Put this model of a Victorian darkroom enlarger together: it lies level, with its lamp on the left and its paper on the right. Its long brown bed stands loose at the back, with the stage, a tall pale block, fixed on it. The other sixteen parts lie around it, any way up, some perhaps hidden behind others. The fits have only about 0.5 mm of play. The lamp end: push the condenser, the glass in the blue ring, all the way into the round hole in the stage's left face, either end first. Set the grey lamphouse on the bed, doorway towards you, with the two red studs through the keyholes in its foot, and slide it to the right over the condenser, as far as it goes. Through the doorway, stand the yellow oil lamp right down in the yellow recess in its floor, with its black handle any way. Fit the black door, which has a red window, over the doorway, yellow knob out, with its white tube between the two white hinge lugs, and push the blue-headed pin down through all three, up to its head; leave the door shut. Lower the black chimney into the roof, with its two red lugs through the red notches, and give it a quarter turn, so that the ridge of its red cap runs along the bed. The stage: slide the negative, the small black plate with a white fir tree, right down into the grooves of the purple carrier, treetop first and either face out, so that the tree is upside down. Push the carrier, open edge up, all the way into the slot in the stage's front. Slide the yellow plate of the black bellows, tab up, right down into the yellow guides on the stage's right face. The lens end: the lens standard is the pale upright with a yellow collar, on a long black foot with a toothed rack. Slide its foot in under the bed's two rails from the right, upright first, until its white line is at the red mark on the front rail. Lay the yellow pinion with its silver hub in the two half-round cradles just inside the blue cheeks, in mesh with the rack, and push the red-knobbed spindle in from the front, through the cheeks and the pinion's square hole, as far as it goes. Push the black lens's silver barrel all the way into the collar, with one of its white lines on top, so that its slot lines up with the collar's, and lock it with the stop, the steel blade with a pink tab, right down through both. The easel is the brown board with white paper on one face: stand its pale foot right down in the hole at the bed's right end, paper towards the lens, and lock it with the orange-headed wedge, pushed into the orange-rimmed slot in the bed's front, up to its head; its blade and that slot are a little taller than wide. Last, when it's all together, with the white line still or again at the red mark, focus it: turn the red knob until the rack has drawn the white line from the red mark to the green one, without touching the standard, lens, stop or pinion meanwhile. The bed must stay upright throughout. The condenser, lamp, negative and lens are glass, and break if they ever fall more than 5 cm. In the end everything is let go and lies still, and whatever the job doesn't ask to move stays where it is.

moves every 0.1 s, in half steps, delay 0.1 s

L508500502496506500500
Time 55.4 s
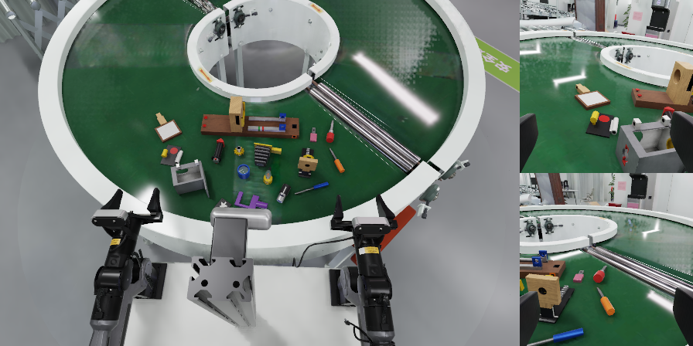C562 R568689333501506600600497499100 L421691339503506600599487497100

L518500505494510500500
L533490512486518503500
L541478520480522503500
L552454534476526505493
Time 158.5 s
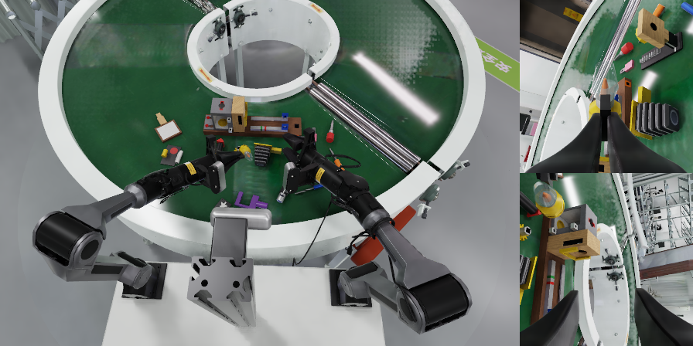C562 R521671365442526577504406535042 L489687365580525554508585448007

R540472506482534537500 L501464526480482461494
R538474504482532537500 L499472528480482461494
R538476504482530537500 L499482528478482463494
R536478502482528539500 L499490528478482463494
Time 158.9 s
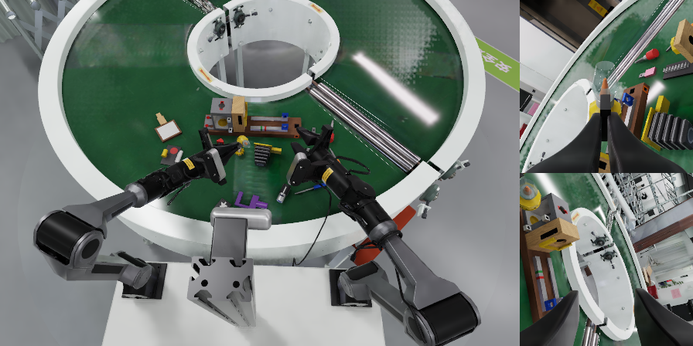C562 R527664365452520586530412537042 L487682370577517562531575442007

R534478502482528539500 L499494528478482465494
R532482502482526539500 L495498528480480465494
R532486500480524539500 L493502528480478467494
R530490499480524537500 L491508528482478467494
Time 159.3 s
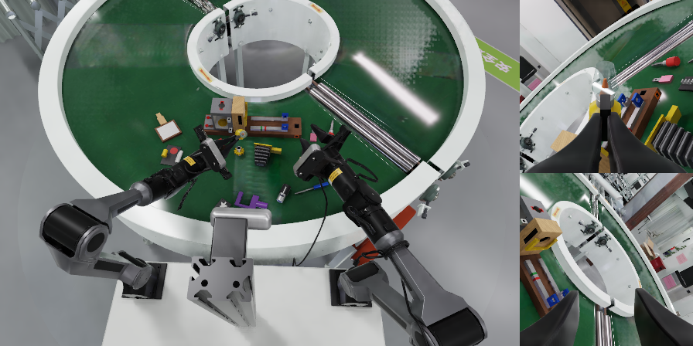C562 R534660363462518591554425537042 L485682376570512571552559438007

R528492499480522537500 L487512529482478469494
R528496499480522537500 L483518527485476473494
R526498499480520537500 L481520525485474473494
R526502499478520537500 L479524525485474475494
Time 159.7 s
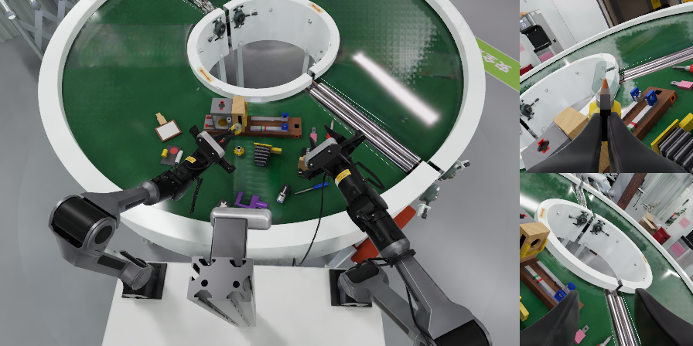C562 R540658361472520594575443535042 L482685382559510580571540442007

R526504497478518535500 L479526525487474479494
R524508495478518535500 L477530523487472481494
R524510495479518531500 L477532523489472482494
R526510493479516531500 L475532523491470484494
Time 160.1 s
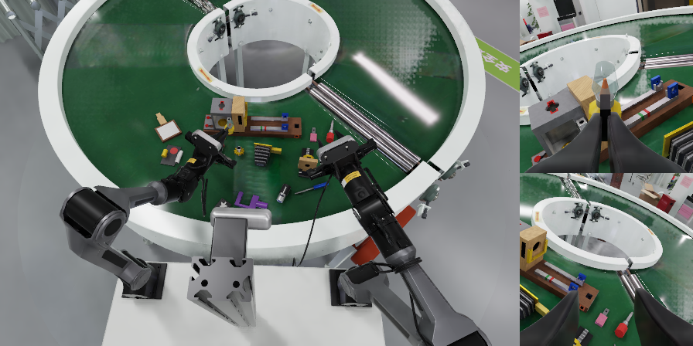C562 R545658358478527594590467530042 L476691387544515589586521454007

R526510491480516533500 L475534523491470486494
R523508487481514529500 L477534523491470488494
R521506485485512525500 L479534525494470490494
R519502485491508514500 L483538527496470492494
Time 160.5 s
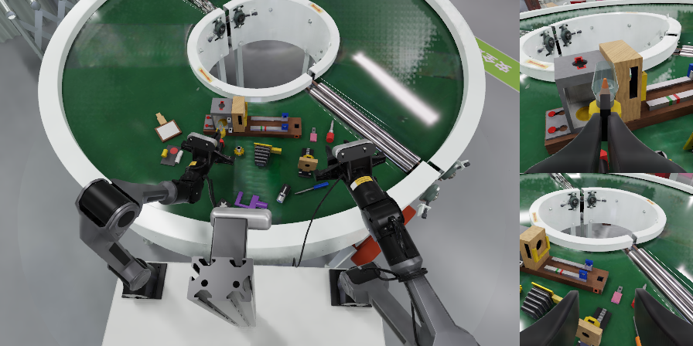C562 R550660354481534592597492523042 L469701391524523594596507474007

R515500487494504508500 L489538529496474494494
R508500496 L499520522500484498494
R502500508 L511512523504492500494
R501500516502500494500 L519506523508498504494
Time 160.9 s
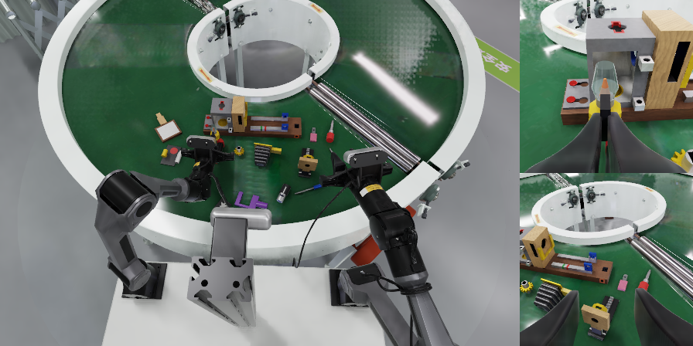C562 R552660348481536591598501520042 L464710395507529595600499493007

R501502520502500494500 L525504523508500504494
R501502520502500494500 L525500521508502504494
R501502520502500494500 L525494519508504504494
R499502520 L523484511510506506494
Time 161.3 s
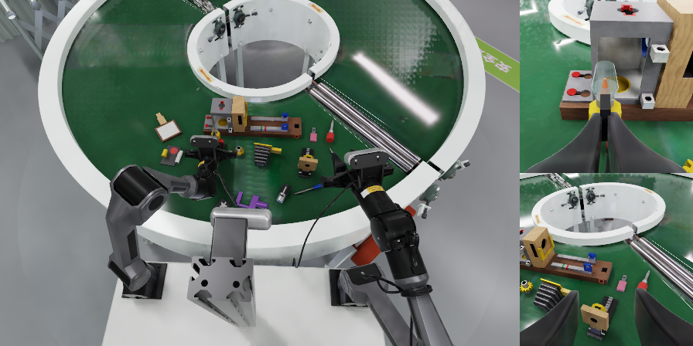C562 R552660348481536591598500521042 L465715398502531595600498499007

R499500516 L523482511510508506494
R500498510 L525482511510510506494
R500496504 L527484515510510506494
L525488515510510506494
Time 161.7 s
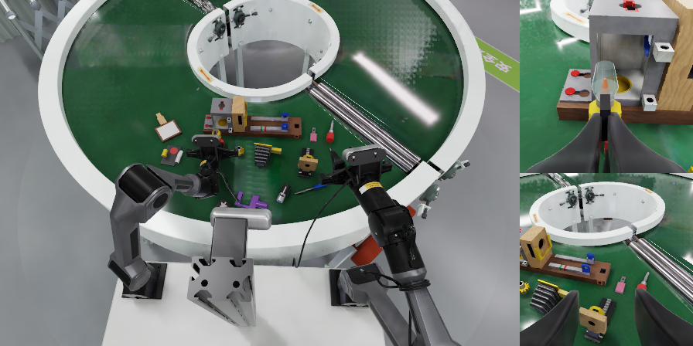C562 R552660350481536591598499521042 L465716400500531595600497501007

L523488513510510508494
L520486507508512508494
L520476507510512508494
L520472505512512505494
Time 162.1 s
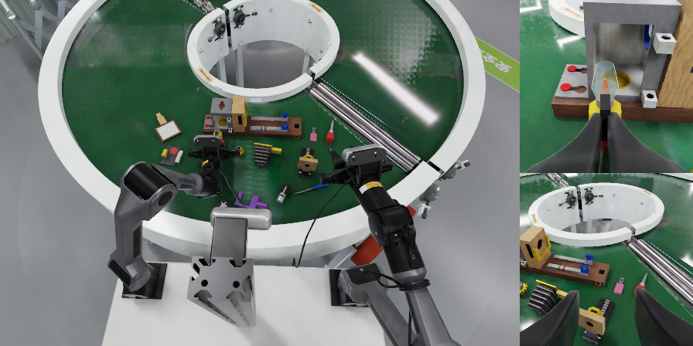C562 R553660350482536592598498521042 L466719401500532595600497501007

L522472505510512506494
L520472505510512506494
L522472505510512508494
L518474503510510506494
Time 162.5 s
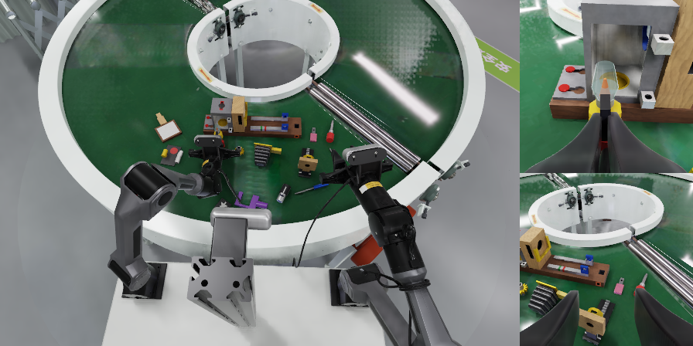C562 R553660350482536592598498520042 L467718401501531595600497500007

L512478503508508506494
L508484502506504504494
L504488502
L500494500
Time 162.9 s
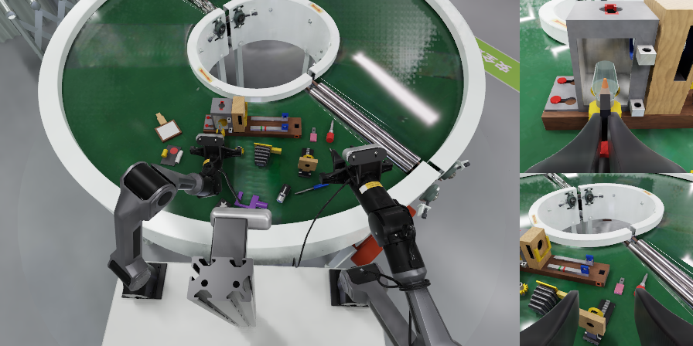C562 R552660350482536592598498520042 L468716402504528596600499496007

hold
hold
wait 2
L503500514
L503500530498502500494
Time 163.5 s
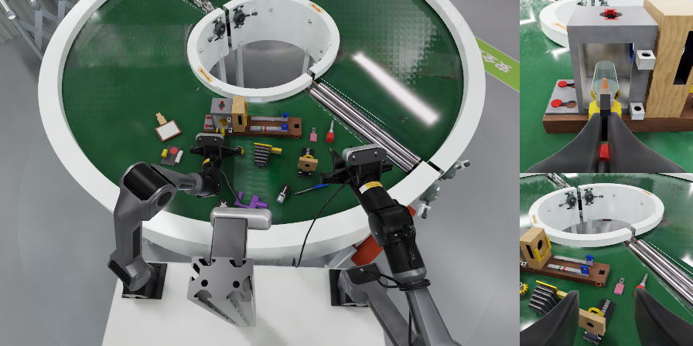C562 R552660350482536592598498520042 L468715402504527596600500496007

L504502540
L502512540
L504518534494502502494
L503516524494502502494
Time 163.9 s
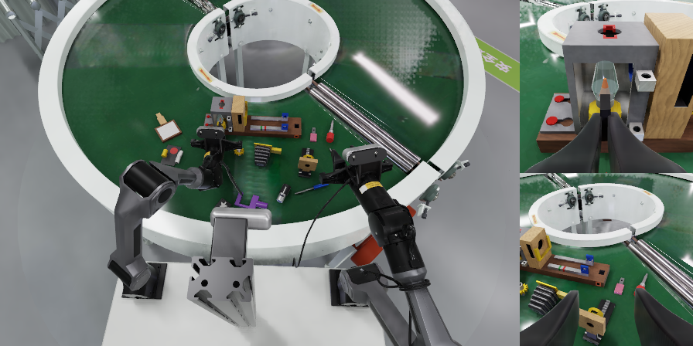C562 R552660350482536592598498520042 L469713408504526597600499496007

L503512522
L503512520
L505510520
L503510518
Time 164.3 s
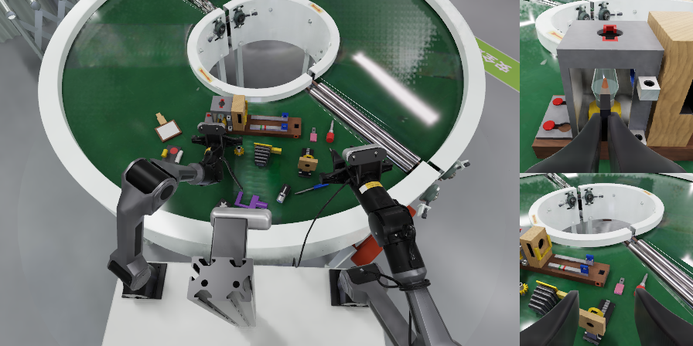C562 R552660350482536592598498520042 L469714412504526596600499496007

L503510518
L505512516
L504512510
L504512504
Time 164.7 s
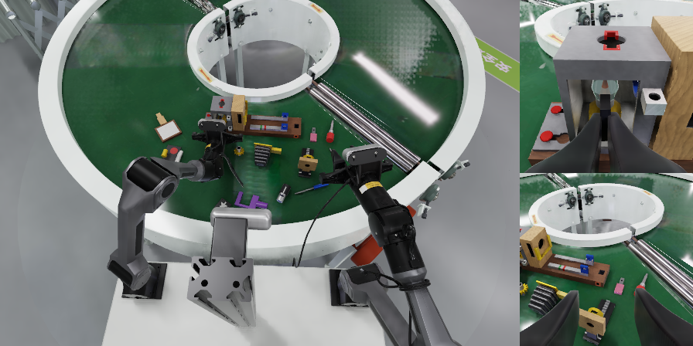C562 R552660350482536592598498520042 L469714414504526596600499496007

L504512502
L504512500
L504512500
L502510500
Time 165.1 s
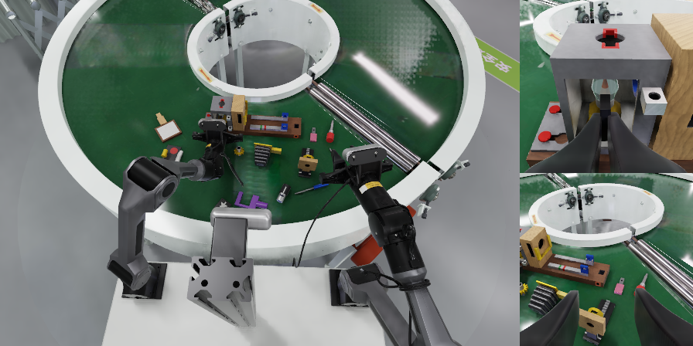C562 R552660350482536592598498520042 L469714415504527596600499496007

L502506500
hold
hold
hold
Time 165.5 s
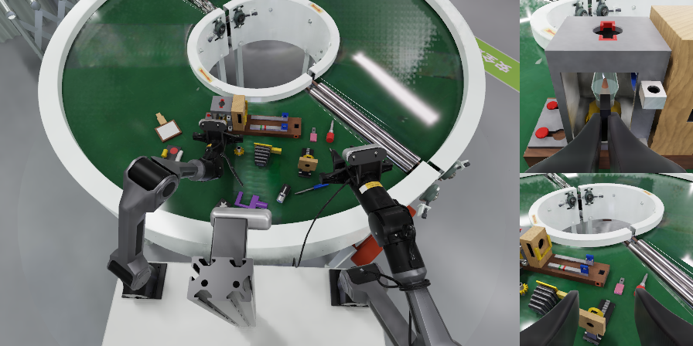C562 R552660350482536592598498520042 L470715415505528596600499495007

L498500506
L497500512500502500494
L495500516500504500494
L495500512
L498500506
